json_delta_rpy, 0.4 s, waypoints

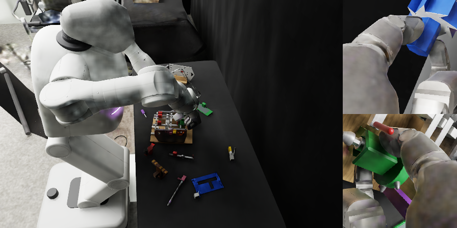R 406 2 93, -48 10 -87, -85 16 49, 18, tips -43 -81 195, -42 -108 196, -24 -78 97, -5 -82 91, 16 -87 80. L 433 161 95, 30 -94 18, 42 -4 -90, 14, tips -41 84 193, -43 107 194, -25 77 99, -5 79 94, 14 83 85. Camera 259 -829 1058, 8 68 -73, 99 -12 0

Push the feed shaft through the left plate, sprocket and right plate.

{"right": {"position": {"x": -0.1, "y": -0.2, "z": -0.1}, "rotation": {"roll": 0.0, "pitch": -0.1, "yaw": 0.0}, "grip": 0.00, "thumb": {"thumb_x": 0.0, "thumb_y": 0.2, "thumb_z": 0.1}, "index": {"index_x": 0.1, "index_y": 0.2, "index_z": -0.1}}, "left": {"position": {"x": -0.8, "y": -5.8, "z": 0.8}, "grip": 0.00, "thumb": {"thumb_x": -0.3, "thumb_y": -0.7, "thumb_z": 0.4}, "index": {"index_x": 0.1, "index_y": -0.3, "index_z": -0.1}}}
